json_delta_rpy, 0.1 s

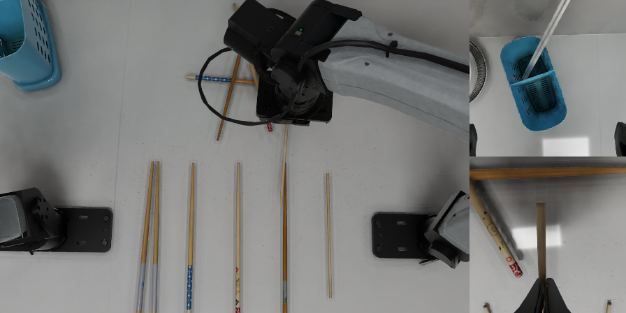R 184 -70 59, -2 -1 -100, -8 -100 2, 4. L 278 352 294, 45 -2 -89, -2 -100 1, 98. Camera -2 6 712, 18 1 -98, 2 -100 -1

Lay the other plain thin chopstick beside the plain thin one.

{"right": {"position": {"x": -12.4, "y": -7.6, "z": -0.3}, "rotation": {"roll": -0.1, "pitch": 0.1, "yaw": 0.4}, "grip": 0.00}}
